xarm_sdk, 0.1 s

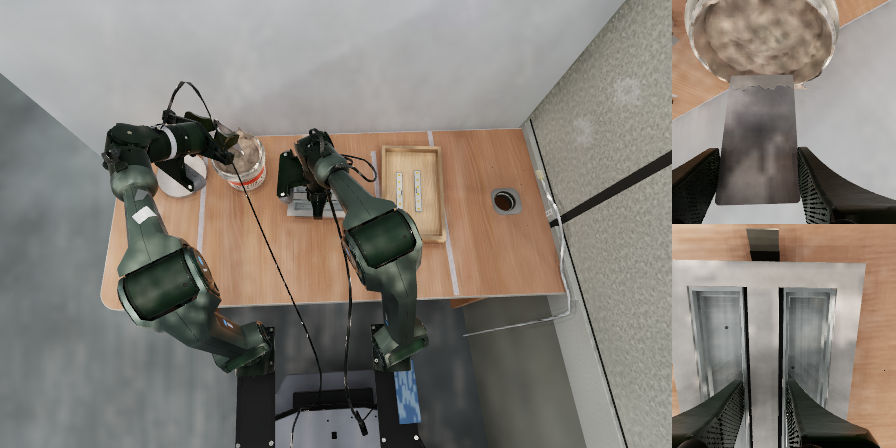R 344 2 40, 0 -1 -100, 100 -5 0, 25. L 421 197 201, 58 -46 -67, 62 78 0, 49. Camera -12 -22 850, 33 -1 -94, -3 -100 1
right.set_servo_cartesian([344.2, 1.6, 40.0, -179.8, 0.7, 87.3])
right.set_gripper_position(213)
left.set_servo_cartesian([421.1, 196.9, 201.3, 179.7, 47.8, 141.3])
left.set_gripper_position(421)

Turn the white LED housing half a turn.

right.set_servo_cartesian([341.4, 4.6, 43.9, -179.7, 0.3, 91.1])
right.set_gripper_position(373)
left.set_servo_cartesian([421.1, 196.9, 201.2, 179.7, 47.7, 141.3])
left.set_gripper_position(74)
